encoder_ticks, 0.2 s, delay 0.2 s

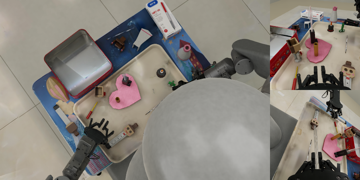R joints -29 39 -17 -88 -38 -51 28, 149 -124 108, 10 85 -52, 81 23 54, 7. L joints -9 45 81 -61 -31 -47 -14, 227 120 67, 38 -86 -35, -91 -41 0, 9. Camera 107 74 1241, 13 -9 -99, -59 -81 0
1715,2488,1860,1046,1612,1473,2365,7,1942,2558,2970,1348,1692,1515,1892,9

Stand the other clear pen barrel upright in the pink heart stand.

1658,2513,1894,944,1360,1464,2146,2,1942,2558,2970,1348,1692,1515,1892,8
